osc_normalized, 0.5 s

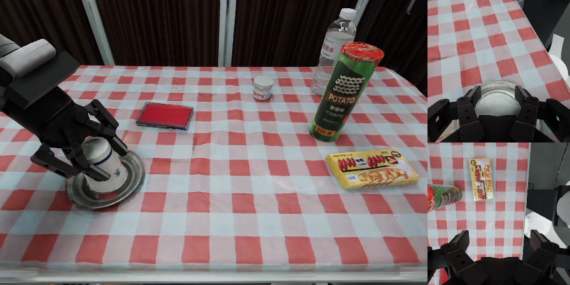R 321 -253 303, -5 -2 -100, -100 -2 5, 85. L 347 145 65, -19 -62 -76, -96 29 0, 50. Camera 90 -23 377, 69 -2 -72, -2 -100 2

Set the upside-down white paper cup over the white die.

[0.000, 0.000, 0.000, 0.000, 0.000, 0.000, -1.00, 0.005, -0.001, -0.008, 0.003, -0.006, -0.005, -0.49]
